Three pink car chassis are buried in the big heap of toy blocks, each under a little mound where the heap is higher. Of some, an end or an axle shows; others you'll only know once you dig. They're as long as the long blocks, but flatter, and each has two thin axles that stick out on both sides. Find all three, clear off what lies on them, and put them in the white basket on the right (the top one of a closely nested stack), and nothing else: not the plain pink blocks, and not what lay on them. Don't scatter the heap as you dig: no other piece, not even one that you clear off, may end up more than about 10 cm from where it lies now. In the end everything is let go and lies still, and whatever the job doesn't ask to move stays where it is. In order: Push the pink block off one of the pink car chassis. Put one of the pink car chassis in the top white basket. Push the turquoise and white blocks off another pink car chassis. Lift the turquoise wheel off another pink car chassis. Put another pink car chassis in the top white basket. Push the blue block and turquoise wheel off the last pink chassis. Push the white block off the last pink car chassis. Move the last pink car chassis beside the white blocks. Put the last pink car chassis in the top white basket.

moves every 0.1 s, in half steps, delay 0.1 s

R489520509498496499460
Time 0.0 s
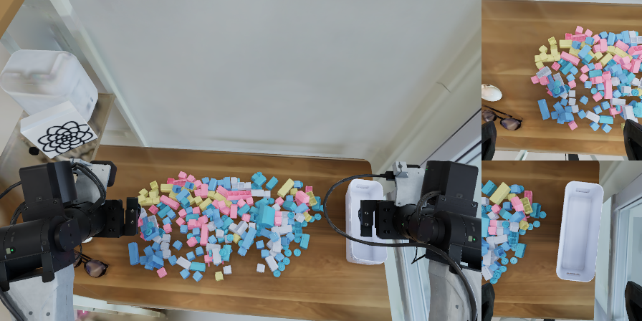C562 R571654304500590543600500499098 L433649305500587550600501499098

R479540519496492499460
R469558527494490498460
R466562530494490498460
R466566530493492500460
R469568529491494499477
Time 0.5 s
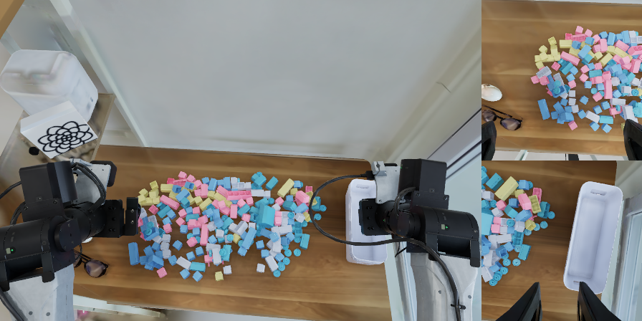C562 R564664309496591541600500508014 L433649305500587550600501499098

R469568529491494499492
R469568529491494499500
R467568528492494497500
R467568528492492497500
R467568528492492497500
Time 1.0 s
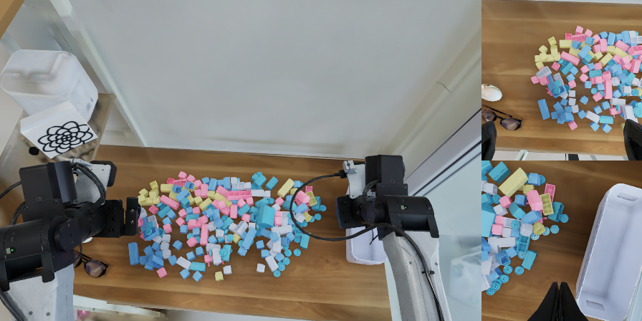C562 R557678315494593536599500516003 L433649305500587550600501499098

R469570529491494499500
R467570528491492499500
R466568527492492497500
R478548516494496498500
R481542513496496499500
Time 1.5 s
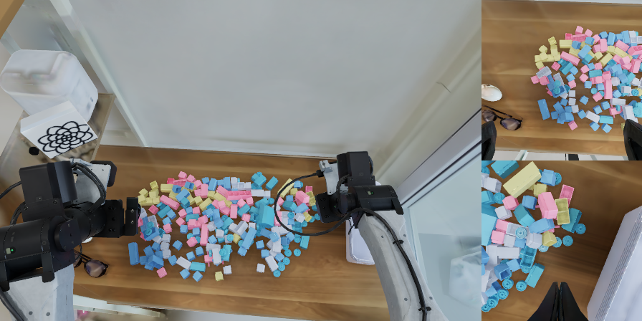C562 R550691321492595530597501524003 L433649305500587550600501499098

R483538517497498498500
R478542516497496498500
R485536511
R490530507497498498500
R490526510
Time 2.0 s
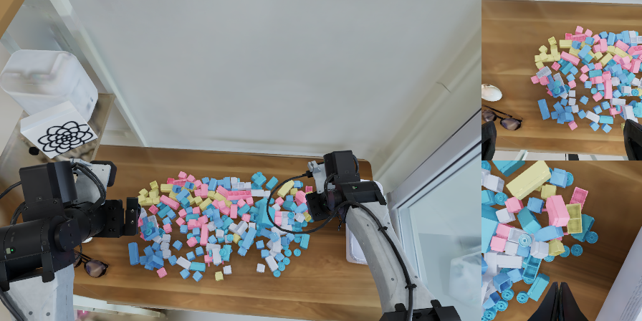C562 R547697324491595529596501527003 L433649305500587550600501499098

R489526509
R491526506497500498500
R491524506497500498500
R493524507
R491522509498500499500
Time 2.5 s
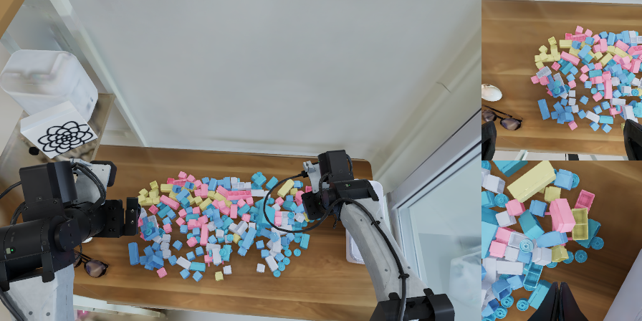C562 R545700326491596527596501529003 L433649305500587550600501499098

R494518505
R495514504
R496510502
R499510502
R499508502
R499508502
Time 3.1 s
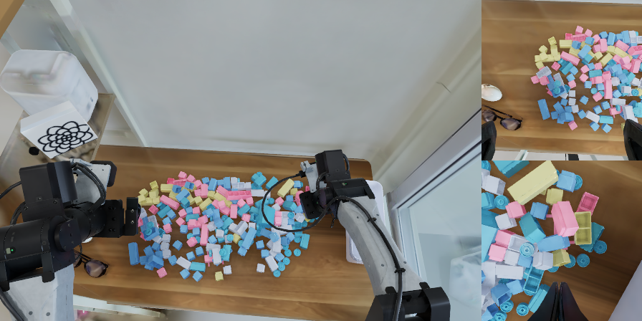C562 R544701327491596527596501529003 L433649305500587550600501499098

R498508499
R500506500
hold
hold
hold
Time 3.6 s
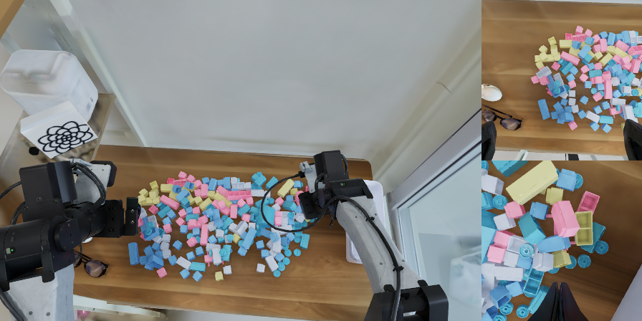C562 R544702327492596527596500528003 L433649305500587550600501499098

hold
R486514517486498495500
R470526535471498492500
R459534554465498490500
R458528566468500489500
R468526558481502492500
R476530547491502496500
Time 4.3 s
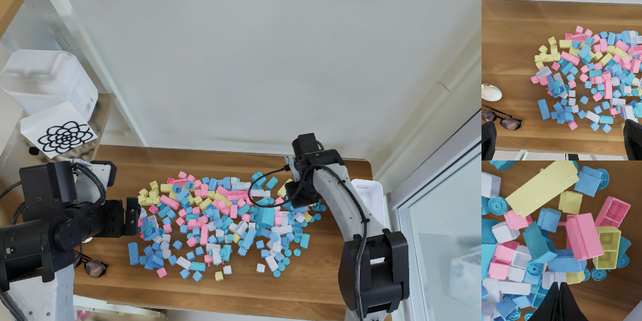C562 R537712335498600502595501530003 L433649305500587550600501499098

R489534526
R496536517
R497540510
R499548504
R517536497
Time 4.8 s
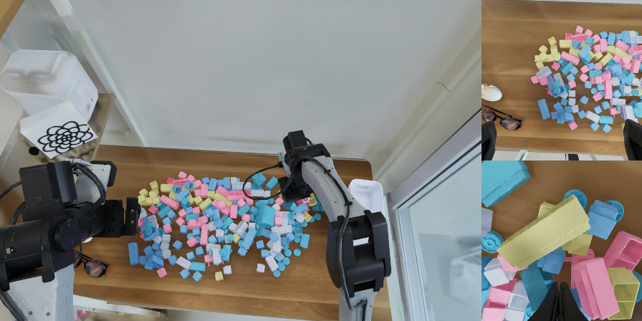C562 R535721338499600502596501529003 L433649305500587550600501499098

R530518499
R541498508
R551492512
R557490514
R554488514
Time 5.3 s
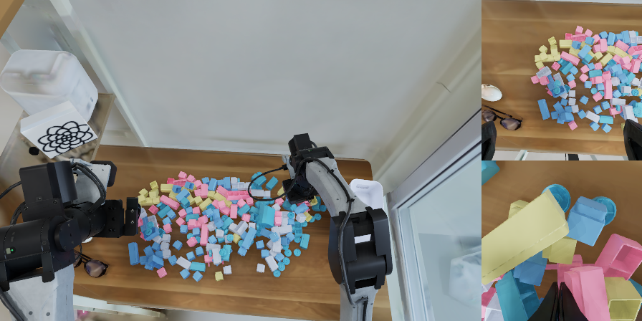C562 R541724339499600500596501528003 L433649305500587550600501499098

R526492509
R500498500
R483504493
R477510484
R483502473
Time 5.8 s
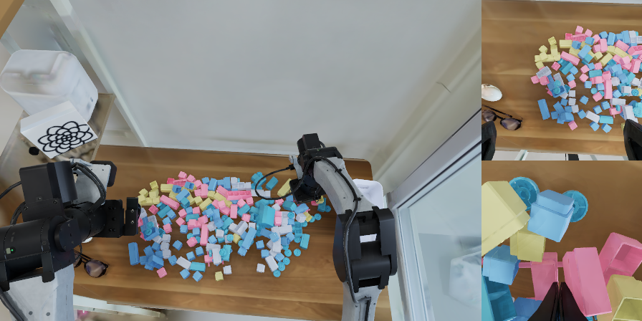C562 R543726338499600499596501529003 L433649305500587550600501499098

R494490467
R503484455
R506482450
R505480452
R507476453
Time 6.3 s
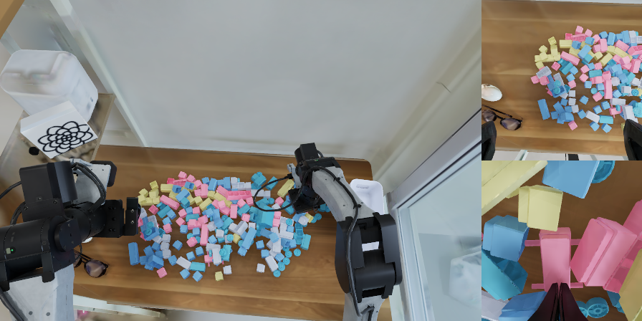C562 R543726330501600498596500529003 L433649305500587550600501499098

R500478486
R493480517
R488482541505500503500
R487484550505500503500
R489492536
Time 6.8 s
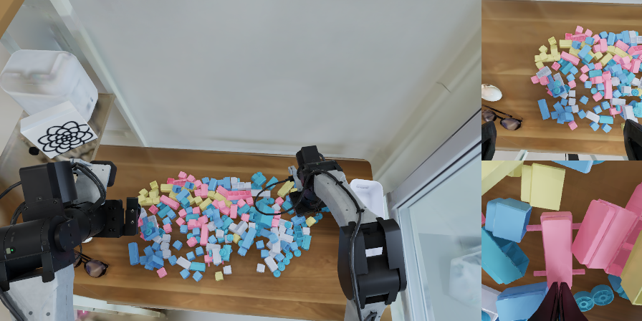C562 R543724332500600500596500529003 L433649305500587550600501499098

R490494527
R489492526
R487490528
R489490526
R489492522
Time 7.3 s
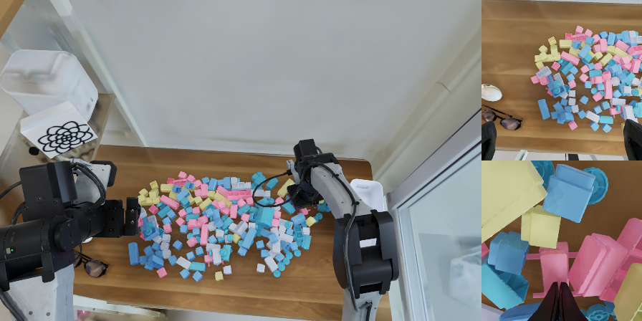C562 R542725336501600500596500529003 L433649305500587550600501499098

R493494510
R496496499
R496496499
R495496497
R495494497
R497494498
R495494497
R497494498
R497494498
R497494498
R498494499
R498496499
R499496502
